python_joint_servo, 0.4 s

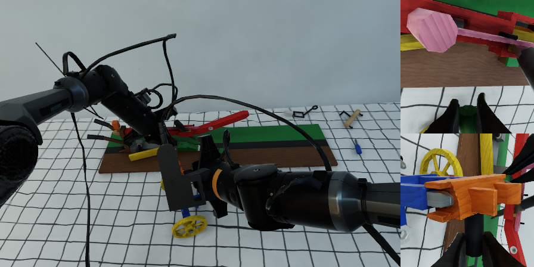R joints 58 97 -61 -68 22 5, 303 52 142, 67 41 -63, 62 16 77, 12. L joints -8 116 -92 -31 60 -9, 432 128 98, 12 -47 -88, 21 -85 48, 11. Camera -9 26 550, 72 3 -70, 0 -100 -5
right.servo_j([1.017, 1.697, -1.062, -1.180, 0.392, 0.082])
right.gripper.move(0.012)
left.servo_j([-0.141, 2.026, -1.605, -0.549, 1.044, -0.159])
left.gripper.move(0.011)

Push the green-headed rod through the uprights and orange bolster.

right.servo_j([1.021, 1.739, -1.046, -1.276, 0.382, 0.185])
right.gripper.move(0.000)
left.gripper.move(0.000)
